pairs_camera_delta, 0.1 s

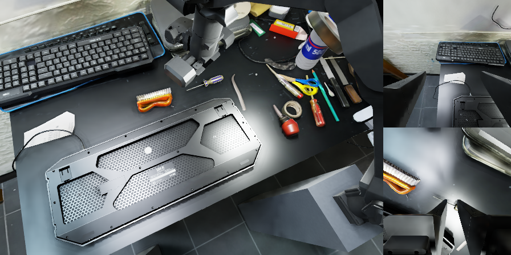R 14 -145 542, -12 34 93, 65 -68 33, 16. L -354 -10 216, -32 -39 86, 91 -39 16, 86. Camera 493, 1 -39 -92

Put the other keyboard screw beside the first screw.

R: position x=-47 y=+58 z=-22 rotation rx=+0.9 ry=+0.4 rz=+0.9 grip=+1 | L: position x=+0 y=+0 z=+0 rotation rx=+0.0 ry=-0.1 rz=+0.0
